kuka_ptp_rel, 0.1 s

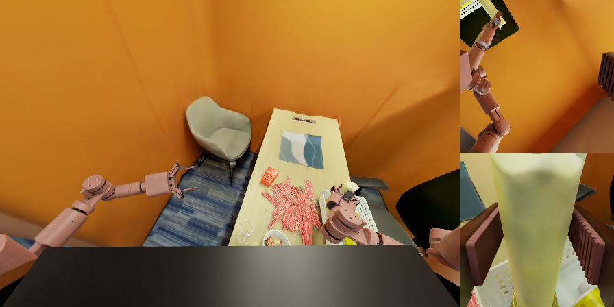R joints -96 69 51 -121 -52 108 91, 399 -535 184, 63 -69 -35, -73 -68 0, 42. L joints -80 -85 94 -106 -101 58 -59, 408 141 284, 22 -98 0, 80 18 57, 81. Torso joints 188. Base. Camera 60 0 794, 69 0 -73, -1 -100 0

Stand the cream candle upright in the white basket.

R: PTP_REL {A1 -0.61, A2 0.66, A3 0.79, A4 0.84, A5 -0.51, A6 -1.56, A7 0.05}
R: GRIP(35.3)
L: GRIP(81.4)
